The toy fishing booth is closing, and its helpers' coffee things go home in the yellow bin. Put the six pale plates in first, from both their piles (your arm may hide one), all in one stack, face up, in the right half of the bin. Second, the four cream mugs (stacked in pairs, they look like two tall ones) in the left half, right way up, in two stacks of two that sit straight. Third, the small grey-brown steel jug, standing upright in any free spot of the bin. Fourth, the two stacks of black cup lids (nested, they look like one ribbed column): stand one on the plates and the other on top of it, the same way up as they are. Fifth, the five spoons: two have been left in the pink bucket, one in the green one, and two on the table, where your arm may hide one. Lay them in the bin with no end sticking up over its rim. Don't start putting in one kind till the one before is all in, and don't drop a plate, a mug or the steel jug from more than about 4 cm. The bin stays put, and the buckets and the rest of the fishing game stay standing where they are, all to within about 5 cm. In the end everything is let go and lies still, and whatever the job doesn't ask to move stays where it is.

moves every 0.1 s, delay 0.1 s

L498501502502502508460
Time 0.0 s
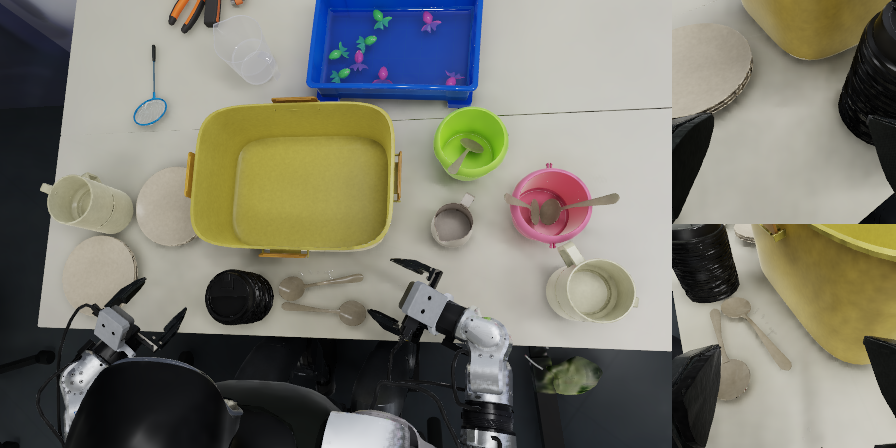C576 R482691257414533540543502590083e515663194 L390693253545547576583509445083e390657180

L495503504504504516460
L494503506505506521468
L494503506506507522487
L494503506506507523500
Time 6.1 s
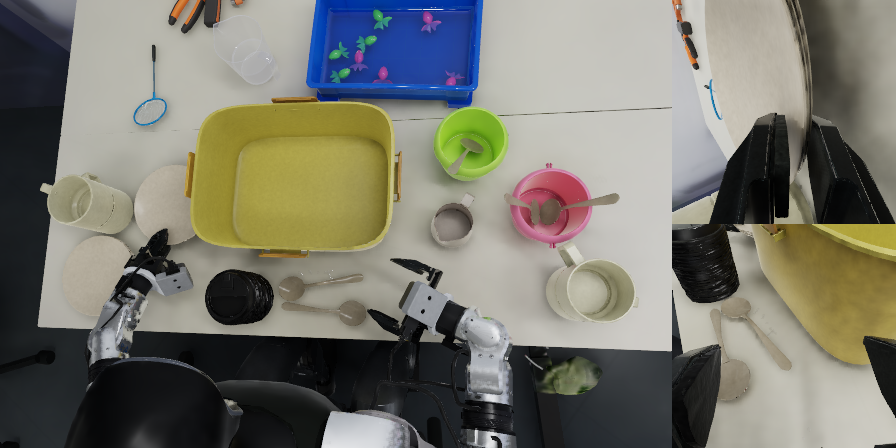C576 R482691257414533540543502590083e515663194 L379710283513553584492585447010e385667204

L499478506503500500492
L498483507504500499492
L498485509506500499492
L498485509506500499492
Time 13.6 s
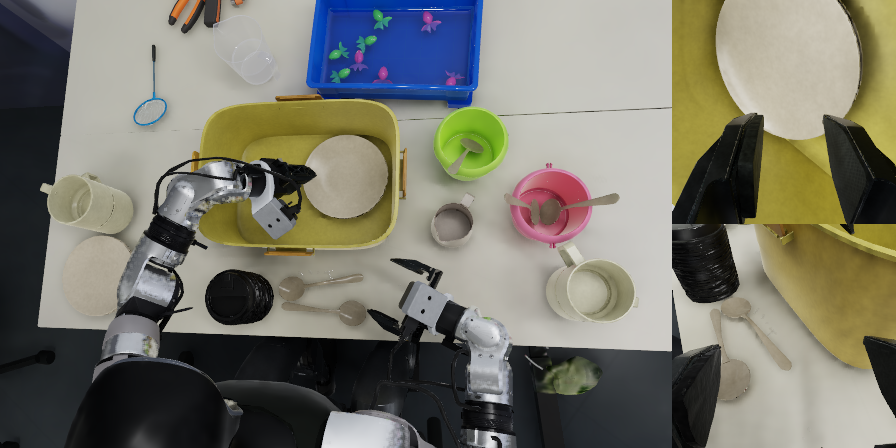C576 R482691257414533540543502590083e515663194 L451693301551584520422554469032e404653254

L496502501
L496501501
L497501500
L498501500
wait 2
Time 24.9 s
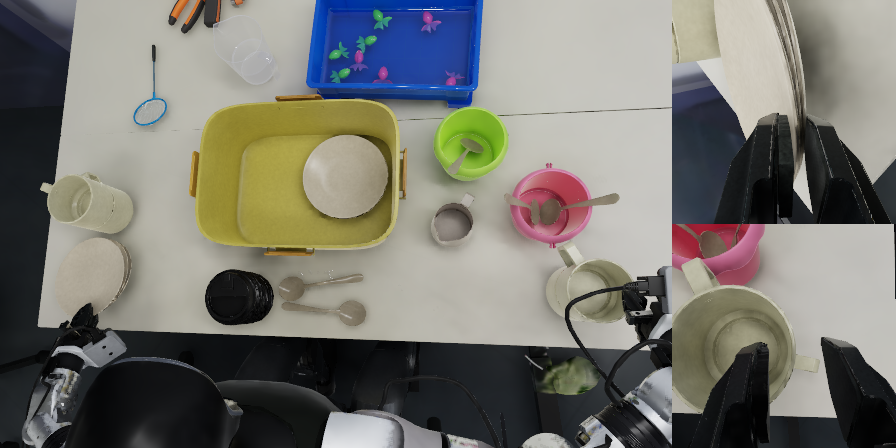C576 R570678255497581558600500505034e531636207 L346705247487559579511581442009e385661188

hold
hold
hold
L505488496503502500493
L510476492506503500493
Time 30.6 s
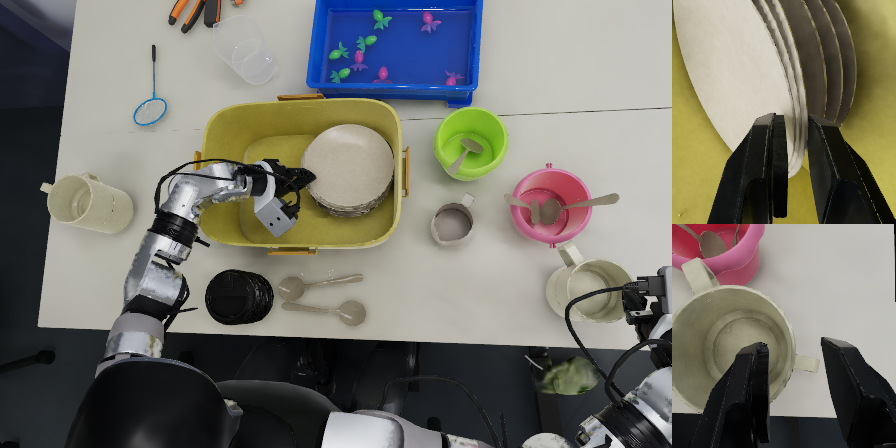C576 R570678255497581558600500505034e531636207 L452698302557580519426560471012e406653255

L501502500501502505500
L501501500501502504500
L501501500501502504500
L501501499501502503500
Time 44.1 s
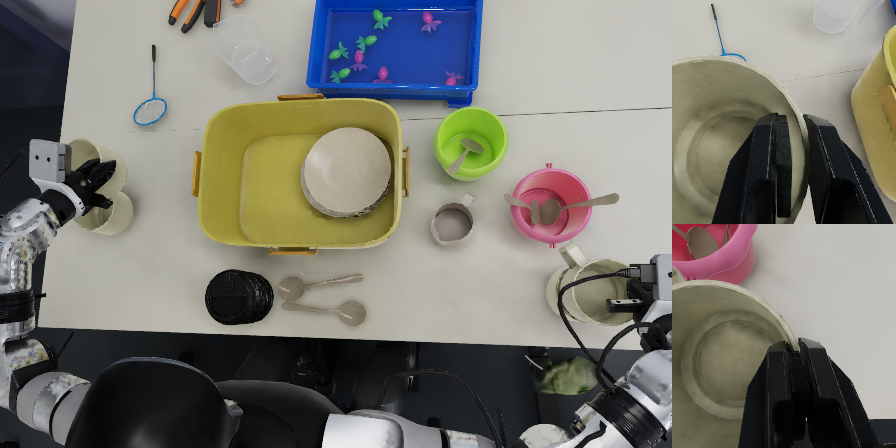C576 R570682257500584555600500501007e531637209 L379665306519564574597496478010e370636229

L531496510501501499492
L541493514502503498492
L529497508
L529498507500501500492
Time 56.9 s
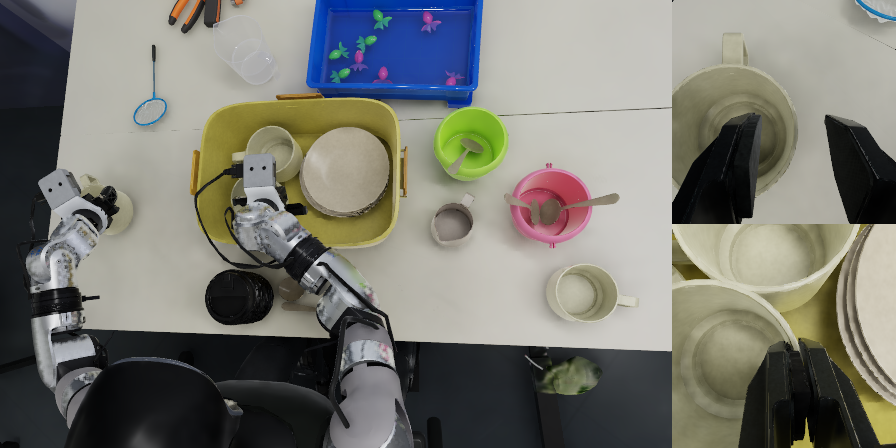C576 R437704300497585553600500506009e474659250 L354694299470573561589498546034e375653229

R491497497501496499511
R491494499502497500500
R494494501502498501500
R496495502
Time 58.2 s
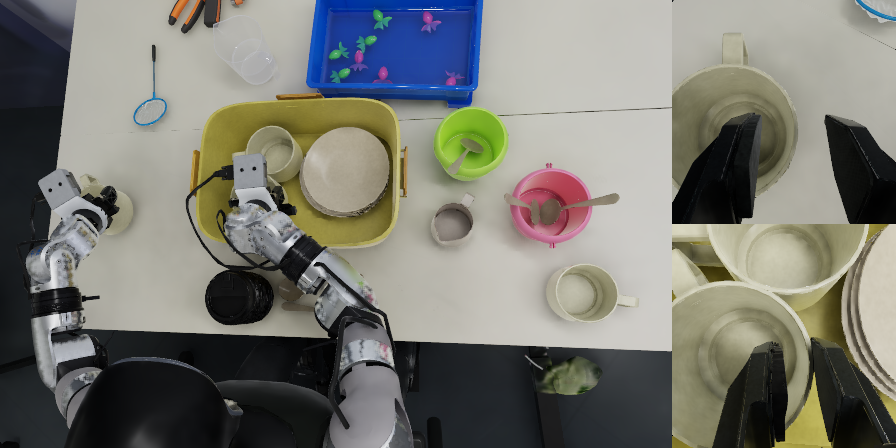C576 R435699299496584554600499510021e474659250 L354694299470573561589498546034e375653229

R500494500
R500493500
R500491499
R501491499
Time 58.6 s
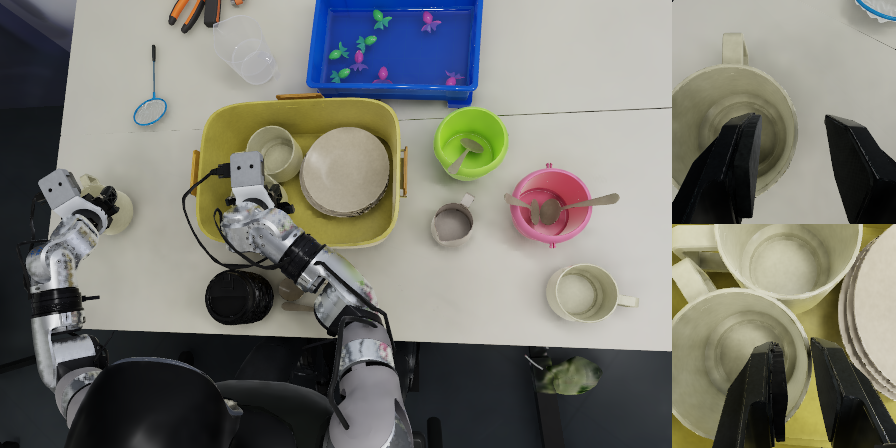C576 R435696299496584554600499510021e474658250 L354694299470573561589498546034e375653229

R501494500
R501497500
hold
hold
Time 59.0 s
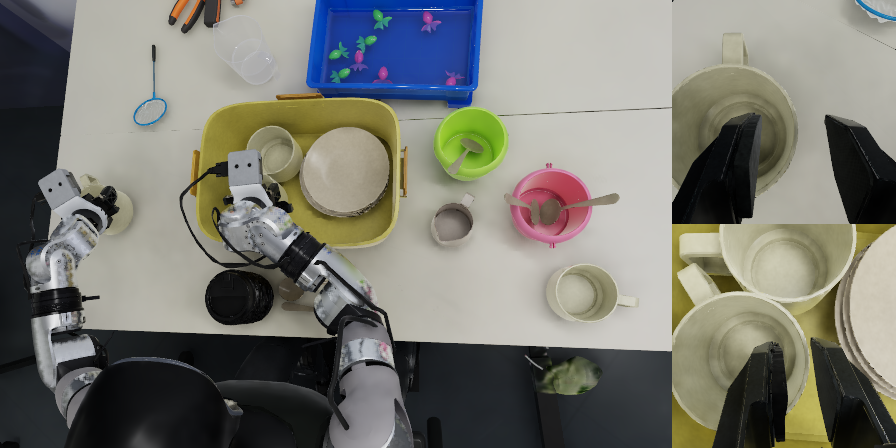C576 R435695299496584554600499510021e474658251 L354694299470573561589498546034e375653229

hold
hold
hold
hold
hold
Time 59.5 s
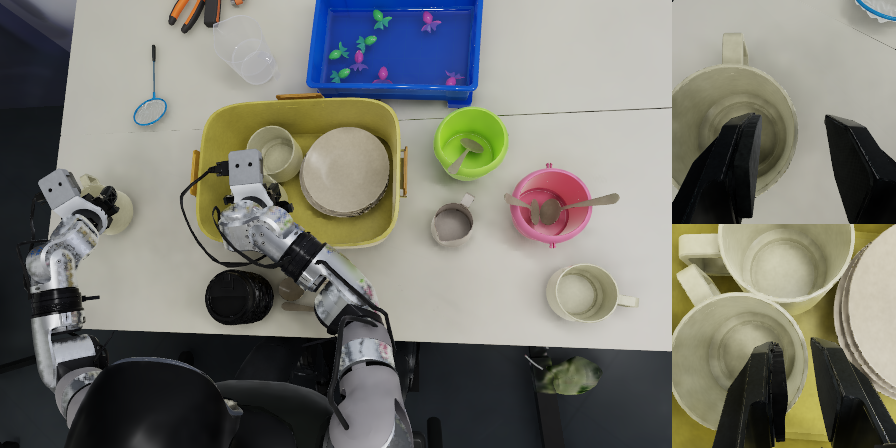C576 R435694299495584554600500509021e475658251 L354694299470573561589498546034e375653229

R510490503504499500512 L499508502497502499500
R521480507507497501512 L499517504495504498500
R519479506507497501506 L498519502495504499500
R520479505507496501500 L498518499496502500500
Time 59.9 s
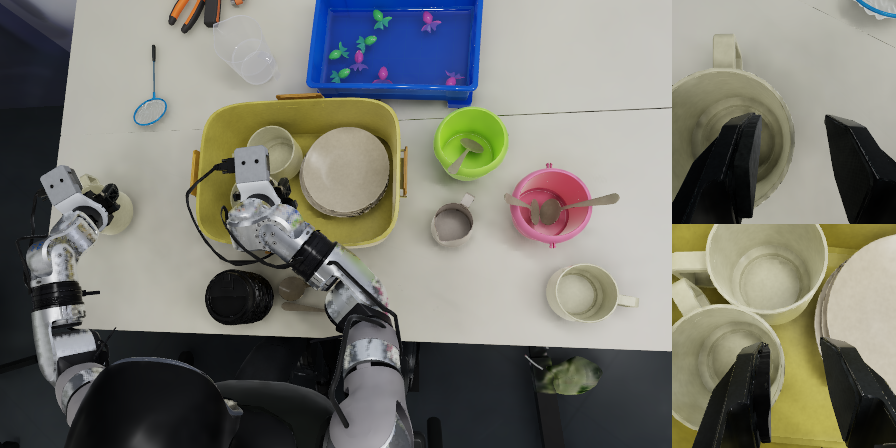C576 R440690301495581558599499510033e479658251 L354696301473575561590498543034e376653231

R523479506507496502500 L501517500
R529476508508496502500 L501515502
R521481506506497502500 L500511502
R521483503506497502500 L500509501
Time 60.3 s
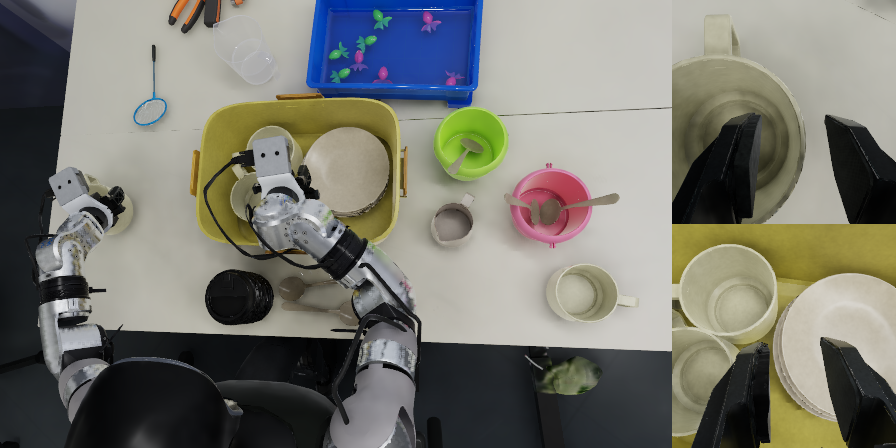C576 R449683304492575565599498514033e488659251 L353702301473576559591499542034e377653233

R528483504507499502500 L501509501
R534480505508499502500 L501509502
R524483504506499502500 L501507502
R525487501505500502500e515504491 L501505501
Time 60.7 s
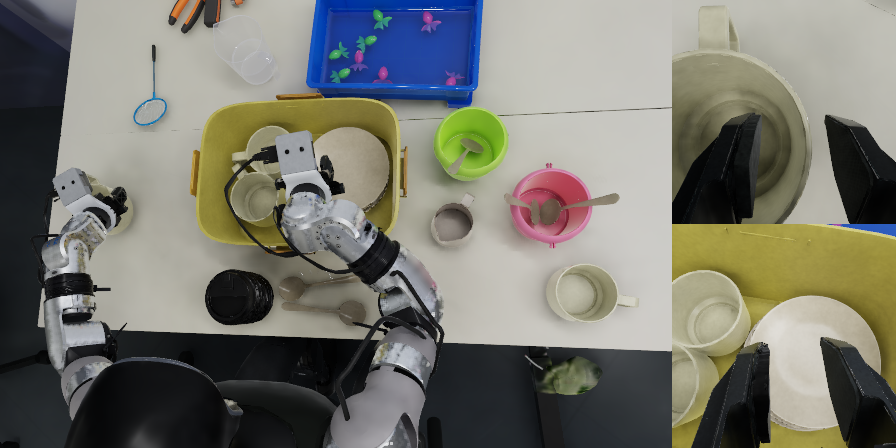C576 R459677305490569571599498516033e497658250 L353704301473576559590499543034e378654234

R531489498505502502500e517507487 L502503500
R541487499506505501500 L503502501
R532488500506504501500 L503502501
R529492496504504502500 L503502501500501500466
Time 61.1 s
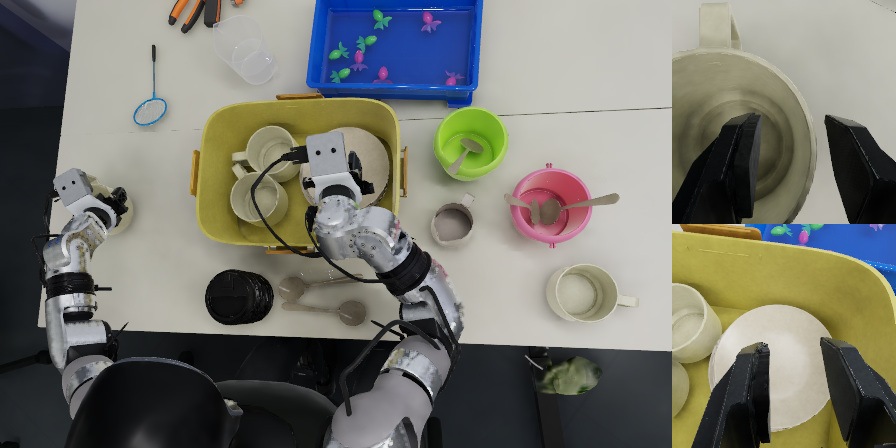C576 R470673305491565576599498513033e504659246 L353705301473576559590499543034e379654235

R534496493503506502500 L502502500500501500466
R541496491504508501500 L501501500500501500481
R530496494503506501500 L502502499499501499493
R530497493503508502500 L502502499499500499493
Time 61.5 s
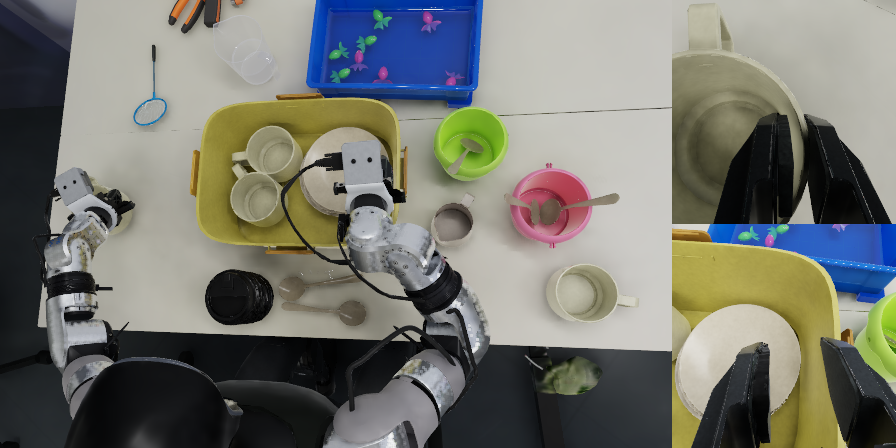C576 R482672302496562579600498507033e511660239 L353705302473576560591499542009e379654235

R534500490502510502500 L501502499499500499493
R541502486502512502500
R531499491502509501500 L501501499
R531501490502510501500 L501501499
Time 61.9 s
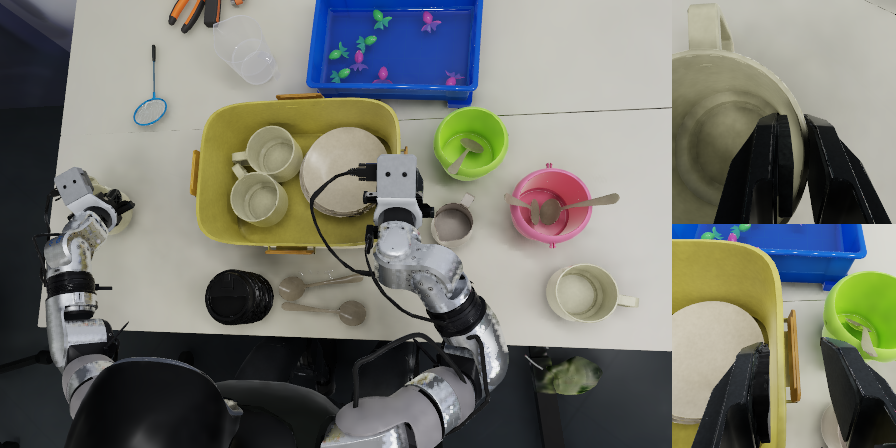C576 R493672298503560580600499497033e516661232 L353705302473576559591499542009e379654235

R535505487501512501500
R541507483500514501500
R532502489501511500500
R532504488501512500500
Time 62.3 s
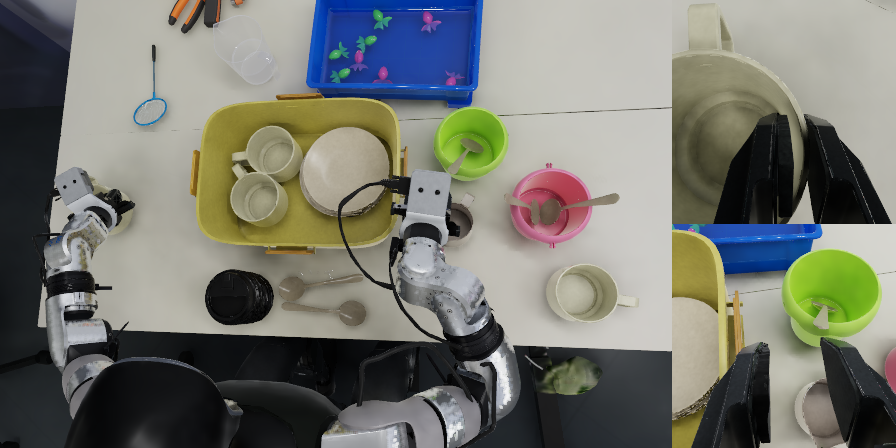C576 R503675293511561578599501485033e519662223 L353705302473576559591499542009e379654235

R535508484500513500500
R540510481500515500500
R531506487500512500500
R531506486500513500500 L500497500
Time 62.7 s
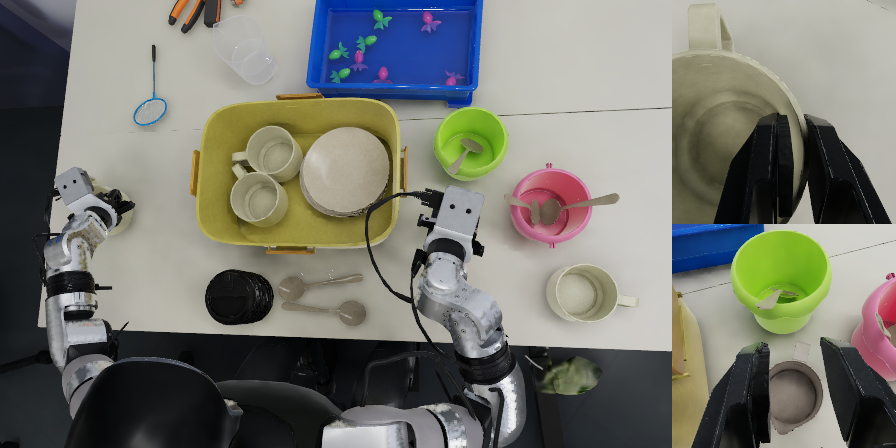C576 R514678287521562576596502472033e520663215 L353705302474576559591499542009e379654235

R534510482499514500500 L500492500
R540513478498516500500 L500488500
R531508485499512500500 L498488502
R532508484499513500500 L496484504503499501493
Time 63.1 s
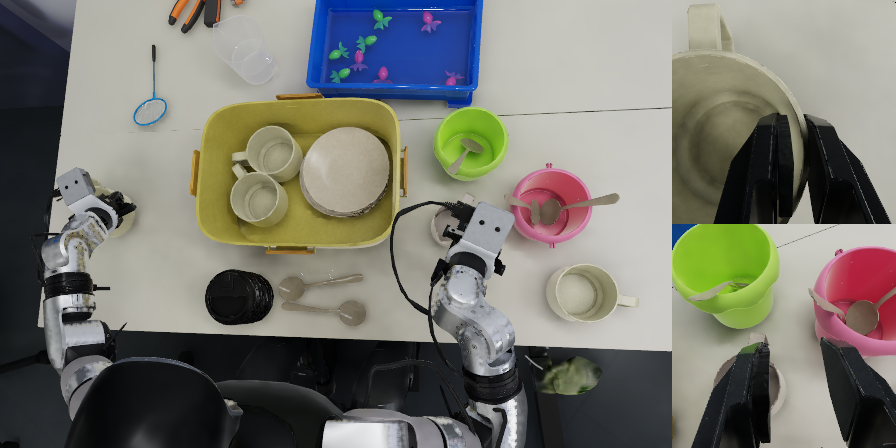C576 R523682281531563571591502458033e519663209 L355704300476578557591499540009e378653234

R535512480498514500500 L495480505504499502493
R540514476498516499500 L495478506504499502493
R532510482499512499500 L496482506504499501493
R533509482498513499500 L496486505503498501493
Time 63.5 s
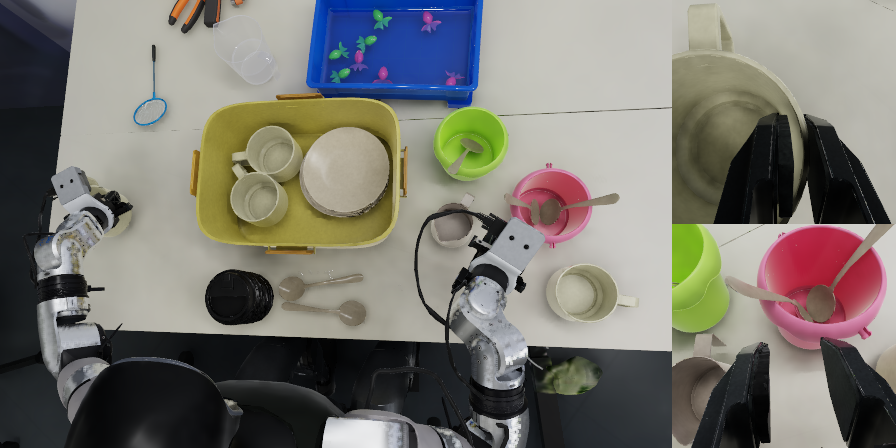C576 R533685276540565565584503445033e518664204 L355701300476578557592499540009e377652234

R536511479498514499500 L496488506504498501493
R537513477497514500500 L495489506504498501493
R530509481498511499500 L495489506504499501493
R525507484498509499500 L494490506504499502493
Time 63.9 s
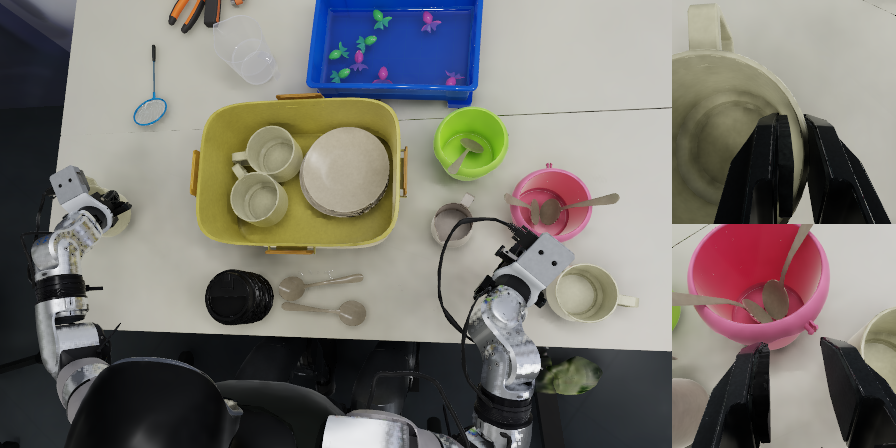C576 R543689270548566558576502435033e518664201 L355700300476578557591499541009e377652234

R523507485498509499500 L496492505503499501493
R522507485498508499500 L497494504
R520506486498507499500 L499497502
R517505487498506498500
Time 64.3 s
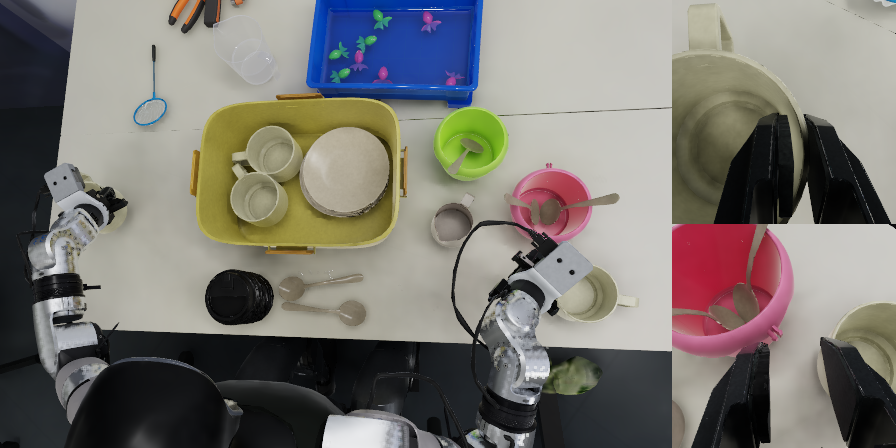C576 R548691267552567554570502429033e517664200 L354698301475577559591499541009e377652234

R515504488498506498500
R514503488498505499500
R515503488498505499500
R514504488498505499500
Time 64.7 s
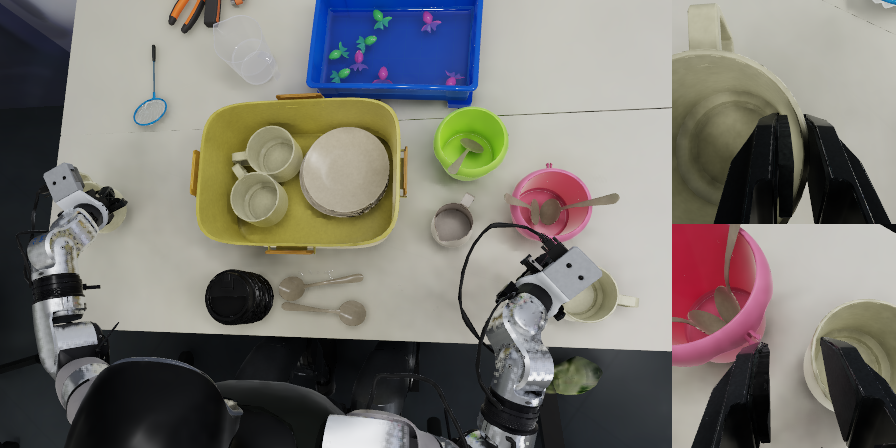C576 R551692265554567551567502426033e517664199 L354698301475577559591499541009e377651234

R513503490498504498500
R511501491498503498500
R508501492498502498500
R507500493498502498500
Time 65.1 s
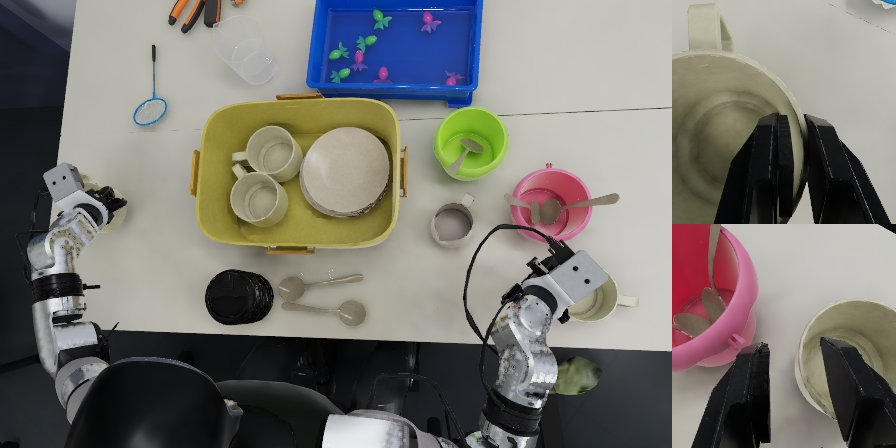C576 R553693264555567549565502424033e517663199 L354698301474577559591499541009e377651234

R507500493498502498500
R507500493498502498500
R506500494
R504500497
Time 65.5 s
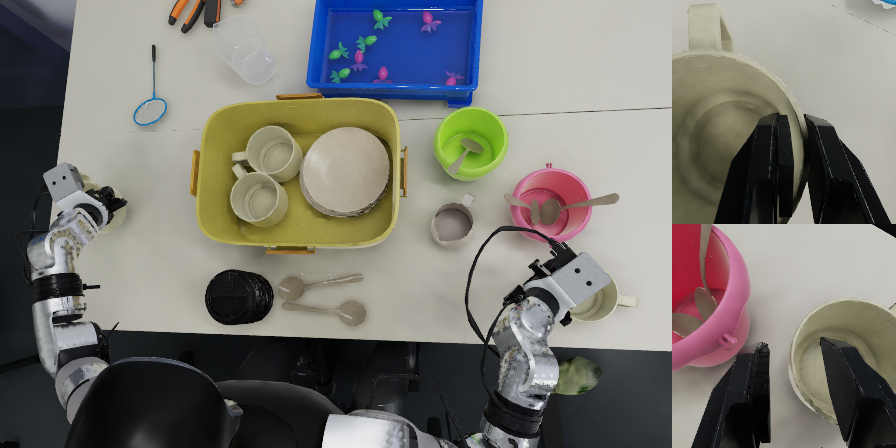C576 R554693263556568548565501424033e517663199 L354698301474577559591499541009e377651234

R502500499
hold
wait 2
R502508502500499500500 L511490503500506500493
R504516503500498500500 L522481506500512500493
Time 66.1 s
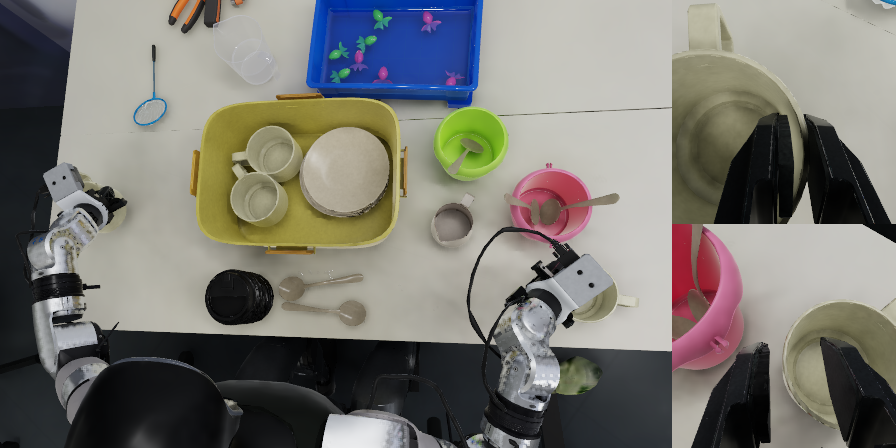C576 R555694263557567547564500423033e517663199 L354698301475577559591499541009e377651234

R503516503 L524482506500512499493
R502516503 L527482506499512499493
R501515504 L530478507499514499493
R501515504 L530477508500515499493
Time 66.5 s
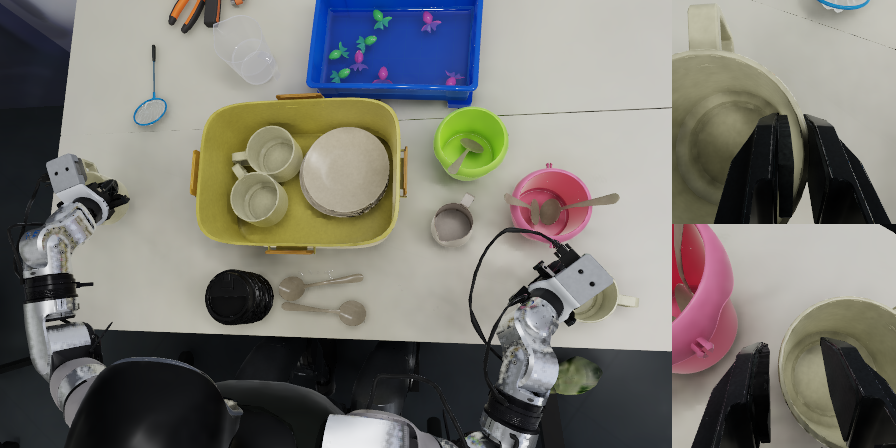C576 R557698263557567548565499424033e517664199 L361691304483576562596499528009e375649234

R500513503 L531479506499516499493
R500512502 L534480506498516499493
R499510502 L531480505499515499493
R499506502 L532482504498516499493
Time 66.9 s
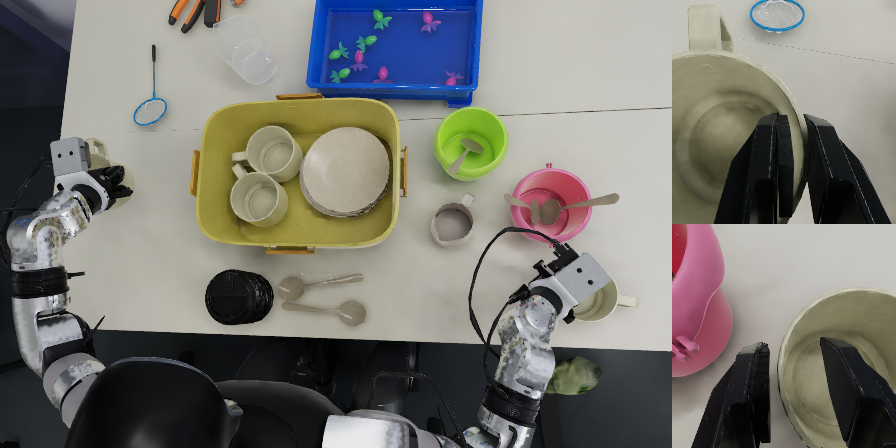C576 R557703264557567548565499424033e516665200 L371681307494576565599499510009e375645236

R498503502 L533482504498516499493
R497501502 L531483504498515499493
R497501502501499501467 L531485502498515500493
R497501502501499501467 L533485502498516501493
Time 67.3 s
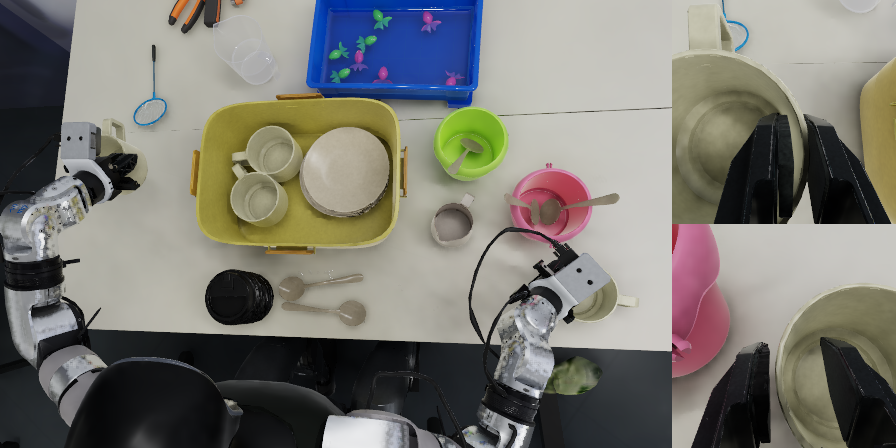C576 R558703264557567548565499424026e516665201 L383673310508576564600497491008e376640240

R497501502501499501482 L531486502499515500493
R498501500500500500490 L532488501499515500493
R498501500500500500490 L536489500498516500493
R498501501500500500490 L534489501499515501493
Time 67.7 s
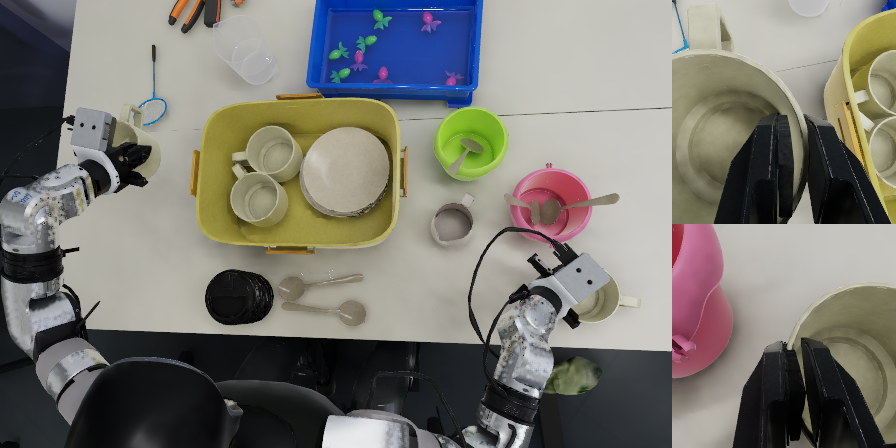C576 R557703264557567548565500424010e516665201 L393667311519576562596497473008e378637244

L536492500499515501493
L538494499499515501493
L537493499499514500493
L537495497499514500493
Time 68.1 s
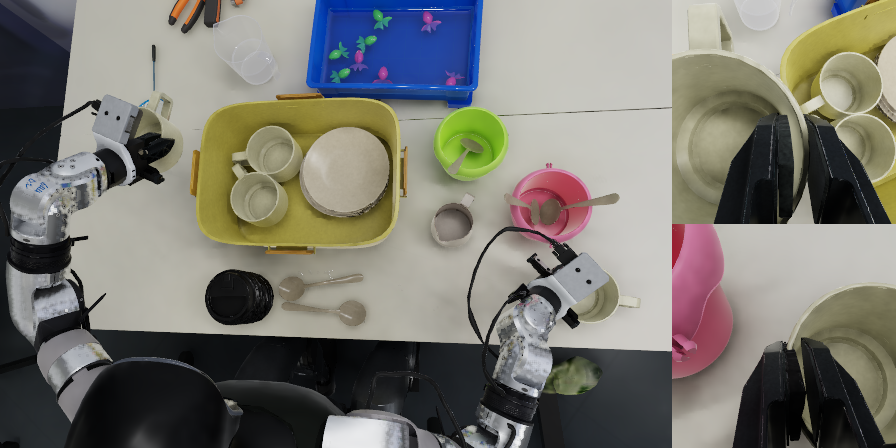C576 R557703264557567548565499424010e516665201 L406663311530576558590498456008e381634248

L539498496499515501493
L542498496500515501493e511493510
R499496500 L542503495500516501493e511495509
R499491500 L543508494500517500493
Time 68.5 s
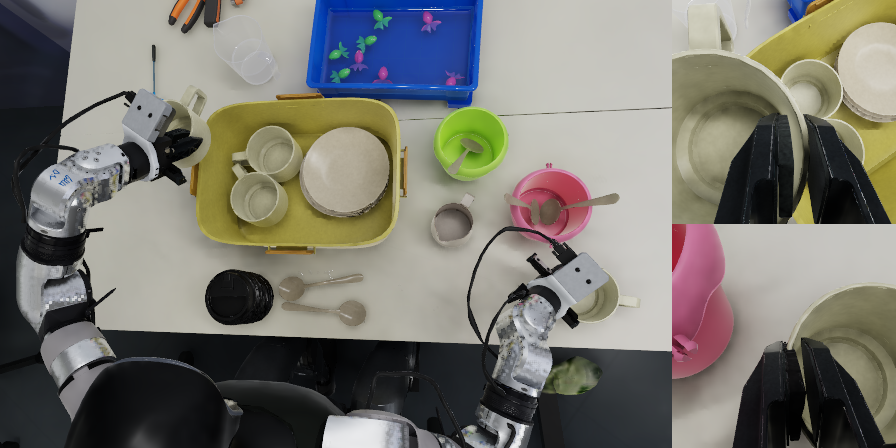C576 R557703264557567548565499424010e516665201 L419661310538577552581500442008e385632251

R500488499 L539510494500516500493
R504481499 L534515497501517501493
R506475499 L532521499501520501493
R506480500 L522516501501514501493
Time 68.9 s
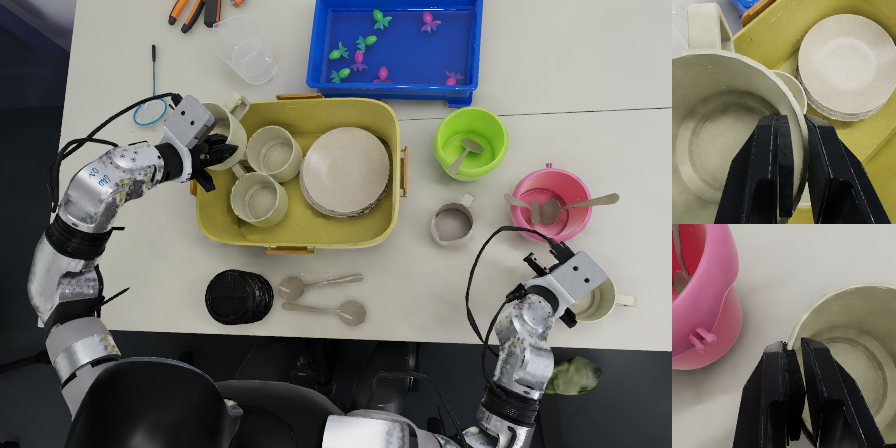C576 R555701265555568549566500425010e516665200 L431666308547577542568499426008e388633254

R505488499 L517520503502514501493
R506493499 L518526503501518501493
R506493499 L519532503501521501493
R506494499 L514533503500519502493
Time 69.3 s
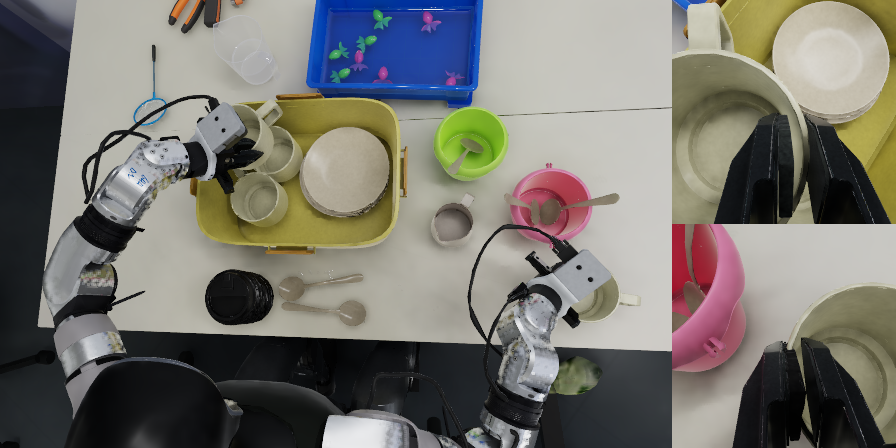C576 R555698265555568549566501425010e517664200 L438675308554578532551499414008e392635256

R506493499 L507525503501512501493
R504495499 L503519501501506501493
R503497500 L501515501
R502498500 L504514501
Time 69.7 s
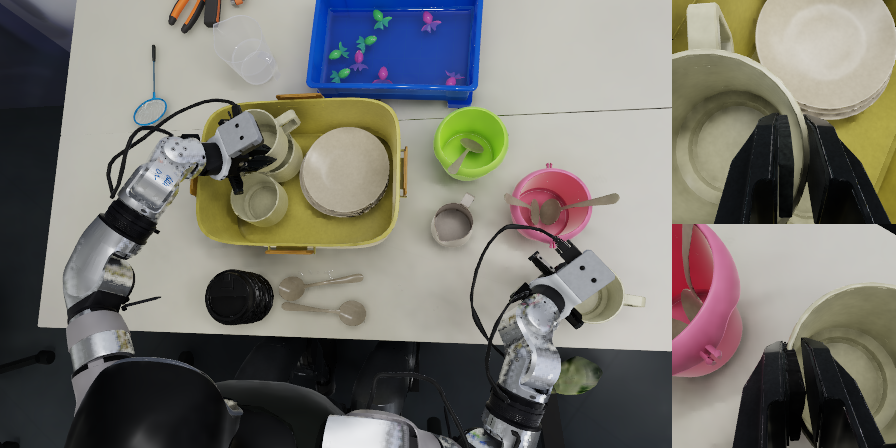C576 R557697264556567548565500424010e518663200 L439684309557579525540500408008e396639257

L505512501
L504511501
L504506501
L503503500
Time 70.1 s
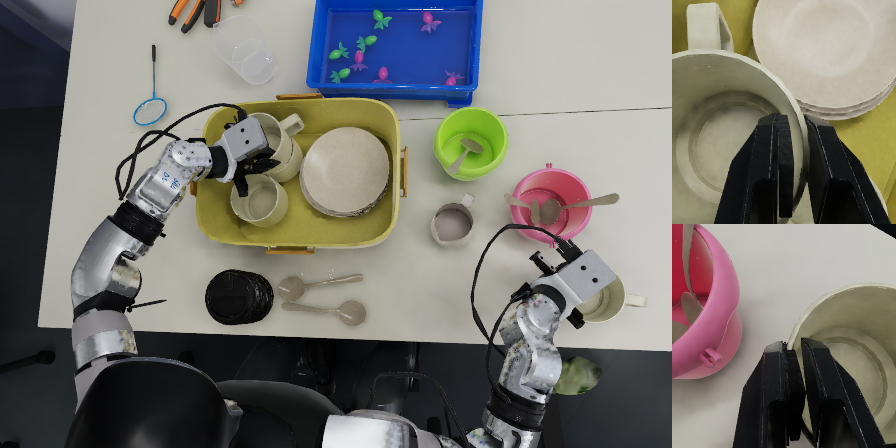C576 R557697264556567549565500424010e518663200 L440688309557578525539501408008e397641257

L502503499
L502503499
L503503499499500500515
L503503498499500500515
L502502498499500500510
